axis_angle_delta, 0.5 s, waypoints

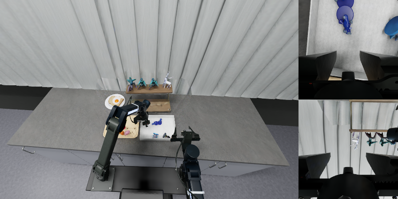R 244 -236 276, 100 3 -6, -3 100 -1, 84. L 400 -5 70, 1 -23 -97, -98 -18 3, 44. Camera -107 -34 987, 63 2 -77, 2 -100 0

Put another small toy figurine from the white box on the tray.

right position: 0.0 0.0 0.0
left position: 1.0 -3.5 -0.9; rotation: -0.48 0.04 -0.88 2.5; gripper: 3.9
